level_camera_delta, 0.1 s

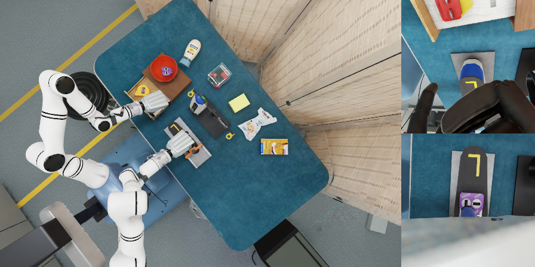R -94 1035 2, -15 97 17, 72 -1 70, 21, tips -30 84 133, -35 120 133, -30 80 72, -46 83 66, -64 89 60. L -202 1079 157, 21 87 -45, 84 8 54, 83, tips 36 53 139, 38 150 135, 32 81 71, 49 85 65, 65 90 57. Camera 1235, -1 100 4, 100 1 0

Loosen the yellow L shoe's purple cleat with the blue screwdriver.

R494502502499500495479t500499500i500500500m500500500 L500500500500500500504t500500500i500500500m500500500r500500500
